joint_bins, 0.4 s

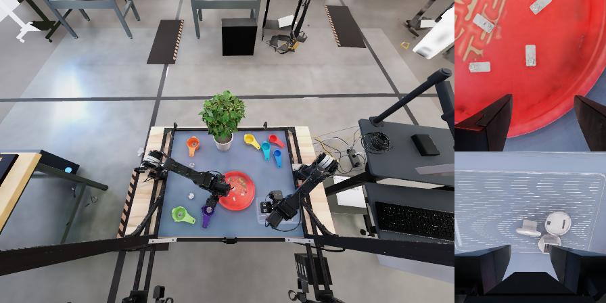R joints 46 102 65 -59 4 135, -200 -254 60, 12 -1 -99, -3 100 -1, 44. L joints -17 112 75 -38 0 1, -119 65 54, -7 -26 -96, -95 31 -1, 48. Camera -301 19 1035, 43 0 -90, 0 -100 0

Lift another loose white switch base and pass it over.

126 121 131 127 133 113 142 124 119 118 124 126 131 156
